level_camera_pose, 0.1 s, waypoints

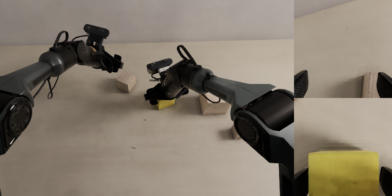R 60 651 449, -13 94 32, 93 0 36, 86. L -136 576 546, 24 76 60, 93 0 -36, 85. Camera 684, 0 83 56, 100 0 0
R515663362487594532593500536086 L466644387524576560593500464085

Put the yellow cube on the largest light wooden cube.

R515663362487594533593500536026 L464647382520571568594506466085
